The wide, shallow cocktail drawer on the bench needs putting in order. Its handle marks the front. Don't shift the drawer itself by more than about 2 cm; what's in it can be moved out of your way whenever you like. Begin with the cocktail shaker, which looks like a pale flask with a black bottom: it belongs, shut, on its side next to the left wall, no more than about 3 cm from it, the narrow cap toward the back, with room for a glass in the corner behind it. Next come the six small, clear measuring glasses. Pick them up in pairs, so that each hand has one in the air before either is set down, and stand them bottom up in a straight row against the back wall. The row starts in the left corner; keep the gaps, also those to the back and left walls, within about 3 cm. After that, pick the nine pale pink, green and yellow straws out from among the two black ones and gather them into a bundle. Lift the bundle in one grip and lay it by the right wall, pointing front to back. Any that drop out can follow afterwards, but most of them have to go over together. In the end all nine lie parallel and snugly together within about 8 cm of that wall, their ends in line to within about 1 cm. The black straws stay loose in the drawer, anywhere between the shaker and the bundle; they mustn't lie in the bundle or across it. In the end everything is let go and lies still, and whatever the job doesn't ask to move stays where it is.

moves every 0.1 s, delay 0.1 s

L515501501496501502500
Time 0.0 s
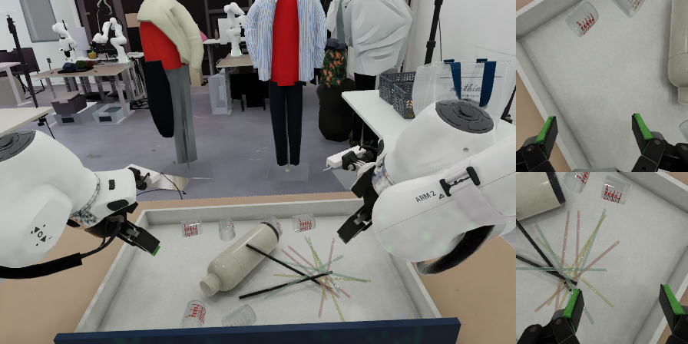C527 R547607393482585549580483558081e593501266 L434610393518587547585510449081e389500271

L530502501492501503500
L535501504490501503500
L530501505491501504500
L530502503491501504500
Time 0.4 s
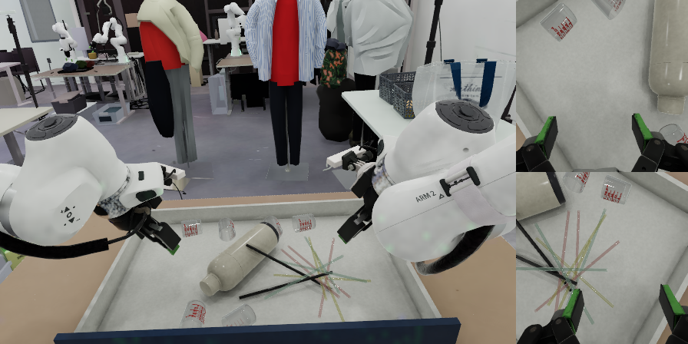C527 R547607393482585549580483558081e593501266 L446611393515592535584507446081e392501277

L532501502491501504500
L532501504491501504500
L531501505491501504500
L532501503492501504500
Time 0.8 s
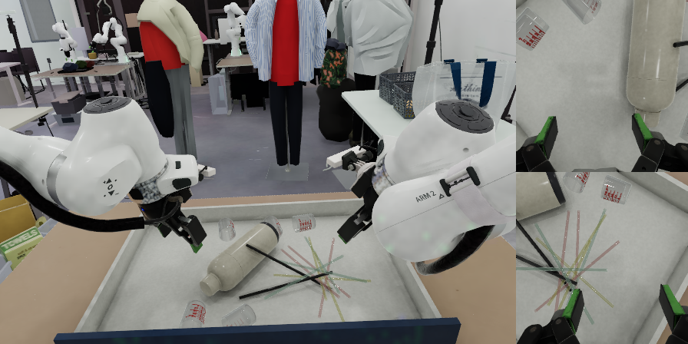C527 R547607393482585549580483558081e593501266 L459612394510597523582505443081e397502286

L531501503491502504500
L529501503491502504500
L530500503491501504500
L519500503495500502500
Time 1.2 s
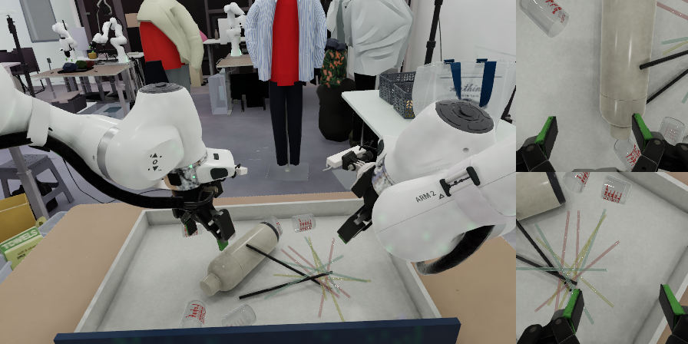C527 R547607393482585549580483558081e593501266 L472613394506599510581502441081e403505295

L512500503497501502500
L512500501497501502500
L516500501496501503500
L513500503496500502500
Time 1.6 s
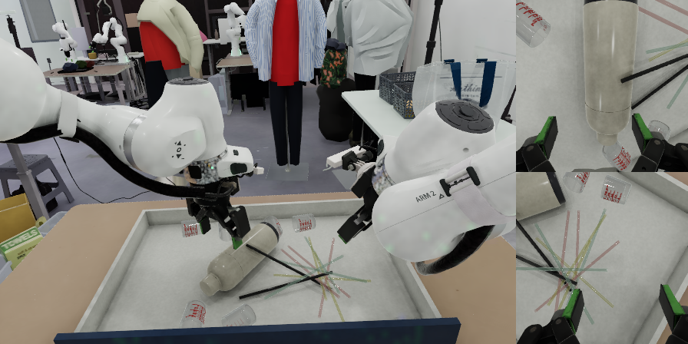C527 R547607393482585549580483558081e593501266 L478613395503600505580501440081e406507301

L508500502497500502500
L507499501
L508500500498501501500
L507500500
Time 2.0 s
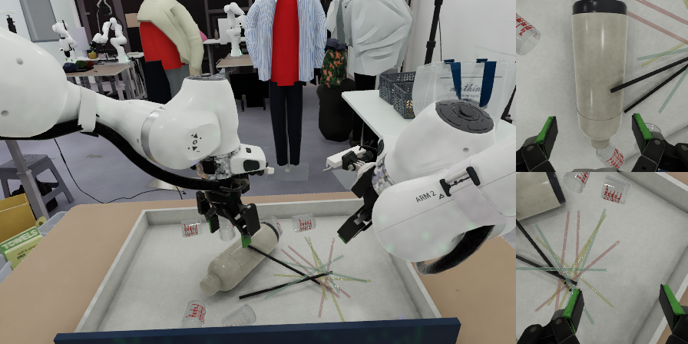C527 R547607393482585549580483558081e593501266 L481613395501600502579500439081e409510305

L507500502498500501500
L506500501
L503500501
hold
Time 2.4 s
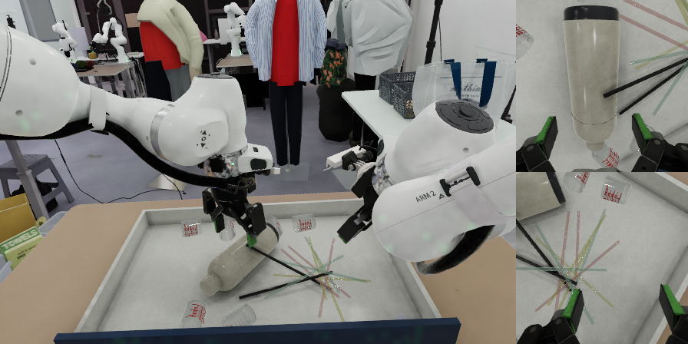C527 R547607393482585549580483558081e593501266 L484613395501600500579500439081e410511307

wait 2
L499511500
L498523500
L499533501
L500532502
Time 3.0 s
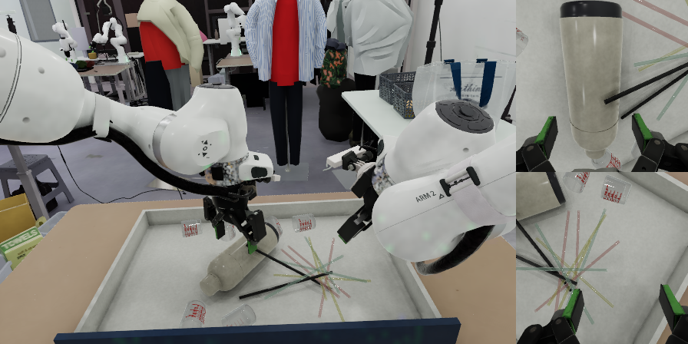C527 R547607393482585549580483558081e593501266 L483621395500600500579500439081e411512308

L500523501
L500517501
L500508501500500501460
L500503501500500501460
